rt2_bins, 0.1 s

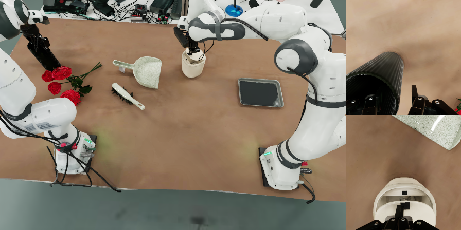R 546 -44 182, 2 4 -100, 86 51 4, 0. L 513 805 177, -2 -1 -100, -27 -96 1, 42. Camera -289 14 1030, 45 2 -89, 7 -100 1

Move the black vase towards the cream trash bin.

0 128 128 123 128 128 128 255 129 129 129 126 133 127 128
